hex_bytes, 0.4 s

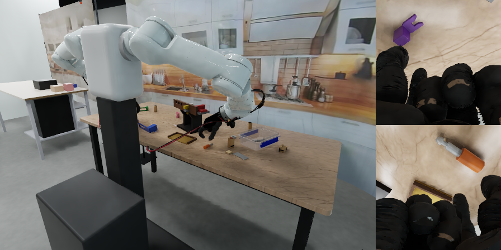R 96 424 984, -17 97 -20, 73 -2 -69, 28, tips -9 -129 194, -11 -170 192, 6 -121 123, 17 -127 123, 27 -118 106. L -361 420 1392, 24 97 1, 3 -2 100, 25, tips -4 119 196, -11 157 199, 3 115 136, 20 117 137, 34 114 113. Camera 485, 0 34 94, 100 0 0

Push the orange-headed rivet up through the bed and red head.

7FA7D197682680D813B68800800800800800800800800800800800800800800800800800800800800800C05800800800800800800800800800800800800800800800
